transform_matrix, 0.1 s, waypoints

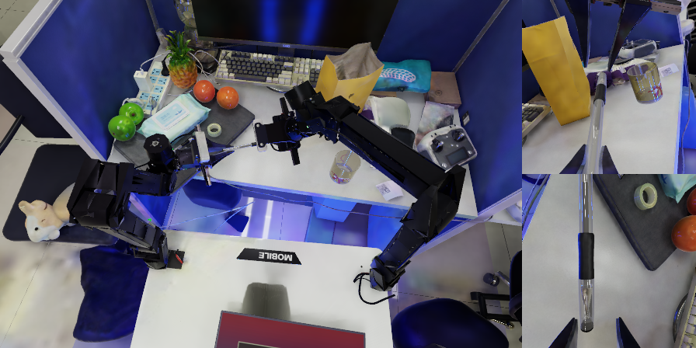R 313 12 203, 30 49 -82, 83 29 48, 24. L 275 134 177, 33 -95 0, -89 -31 -34, 8. Camera -176 14 894, 47 3 -88, 9 -100 1
right matrix: -0.479 0.825 0.300 0.313 0.818 0.295 0.495 0.012 0.320 0.482 -0.816 0.203; gripper: 0.024
left matrix: -0.316 -0.891 0.325 0.275 -0.113 -0.305 -0.946 0.134 0.942 -0.336 -0.004 0.177; gripper: 0.008

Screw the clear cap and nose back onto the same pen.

right matrix: -0.474 0.827 0.303 0.315 0.828 0.301 0.472 -0.013 0.299 0.475 -0.828 0.203
left matrix: 0.035 -0.935 0.352 0.275 -0.006 -0.352 -0.936 0.140 0.999 0.031 -0.018 0.175; gripper: 0.000
